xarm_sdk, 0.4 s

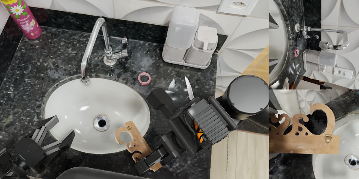R 206 -23 90, -43 47 -77, 53 -56 -64, 70. L 251 214 113, 85 -47 -22, -46 -88 13, 56. Camera 145 3 753, 36 7 -93, 18 -98 0
right.set_servo_cartesian([205.5, -23.1, 90.3, -140.4, -0.3, 43.3])
right.set_gripper_position(560)
left.set_servo_cartesian([251.2, 214.4, 113.0, 148.7, -75.0, 3.1])
left.set_gripper_position(450)

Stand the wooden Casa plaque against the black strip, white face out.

right.set_servo_cartesian([208.7, 34.7, 115.0, -122.9, 1.3, 42.0])
right.set_gripper_position(463)
left.set_servo_cartesian([248.3, 211.2, 127.6, 89.4, -80.7, 51.0])
left.set_gripper_position(239)
